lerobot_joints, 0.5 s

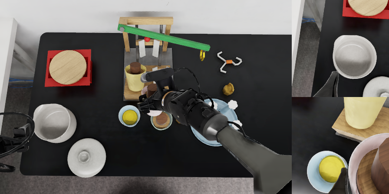R joints 36 106 -65 4 26 16, 347 -37 182, 35 29 -89, 31 -93 -18, 72. L joints 6 51 -46 -2 55 1, 229 314 327, 55 4 -84, 8 -100 0, 85. Camera 149 -6 859, 28 -1 -96, -2 -100 0
{"right_j1.pos": 35.7, "right_j2.pos": 105.5, "right_j3.pos": -64.6, "right_j4.pos": 4.3, "right_j5.pos": 25.7, "right_j6.pos": 15.8, "right_grip.pos": 71, "left_j1.pos": 5.5, "left_j2.pos": 51.1, "left_j3.pos": -45.5, "left_j4.pos": -1.7, "left_j5.pos": 54.7, "left_j6.pos": 0.7, "left_grip.pos": 85}

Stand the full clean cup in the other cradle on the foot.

{"right_j1.pos": 30.3, "right_j2.pos": 116.5, "right_j3.pos": -82.0, "right_j4.pos": -2.6, "right_j5.pos": 36.1, "right_j6.pos": 23.2, "right_grip.pos": 59, "left_j1.pos": 5.5, "left_j2.pos": 51.1, "left_j3.pos": -45.5, "left_j4.pos": -1.7, "left_j5.pos": 54.7, "left_j6.pos": 0.7, "left_grip.pos": 85}
